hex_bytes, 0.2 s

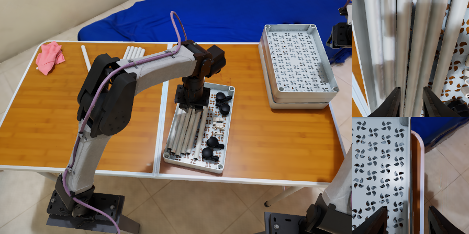R 496 565 588, 1 86 52, 100 1 -4, 40. L 19 663 404, -2 100 -1, 99 2 -17, 21. Camera 731, -4 87 50, 100 5 0

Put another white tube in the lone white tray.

8008008008008008008D286B70D80181982679FC49
